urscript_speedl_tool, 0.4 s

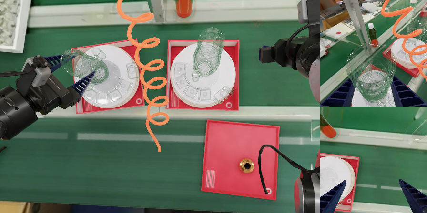R 247 615 224, -3 84 55, 100 -2 10, 103. L -241 560 171, 59 46 66, 69 14 -71, 60. Camera 852, -10 99 12, 99 10 0

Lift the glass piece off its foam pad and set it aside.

speedl(in_tool([0.000, 0.000, 0.000, 0.00, 0.00, 0.00]), a=5) # right
rq_move(0) # right
speedl(in_tool([0.047, -0.004, -0.026, -0.08, -0.05, -0.13]), a=5) # left
rq_move(155) # left
